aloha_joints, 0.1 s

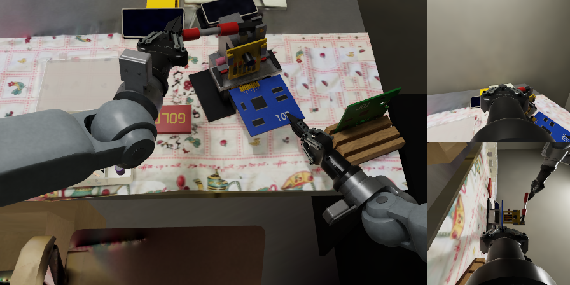R joints -3 31 -75 88 -16 -6 44, 588 -190 82, 85 52 -1, 1 0 100, 4. L joints 142 53 -93 -100 -99 -18 -42, 706 38 274, 94 -30 -18, -31 -95 0, 2. Camera 111 13 876, 47 -3 -88, -7 -100 0
[2.470, 0.933, -1.615, -1.747, -1.720, -0.307, -0.737, 0.02, -0.056, 0.543, -1.316, 1.528, -0.281, -0.103, 0.770, 0.04]

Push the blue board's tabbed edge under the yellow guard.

[2.470, 0.933, -1.615, -1.747, -1.720, -0.307, -0.737, 0.03, -0.054, 0.544, -1.313, 1.524, -0.283, -0.102, 0.768, 0.00]
